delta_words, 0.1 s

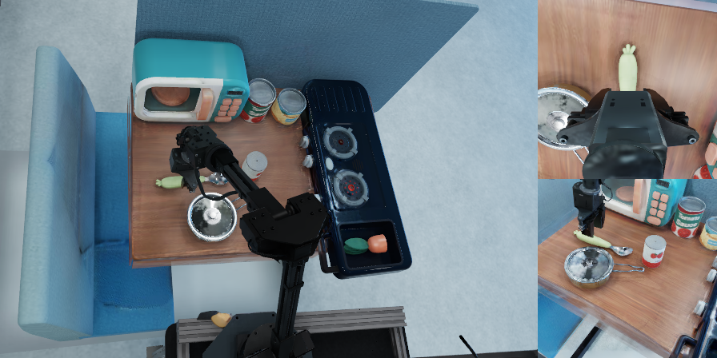R 92 846 364, 0 100 0, -23 0 97, 35. Camera 893, 27 88 39, 96 -30 0

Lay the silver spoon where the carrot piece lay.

R left 2 down 7 tipaway 0 close 1
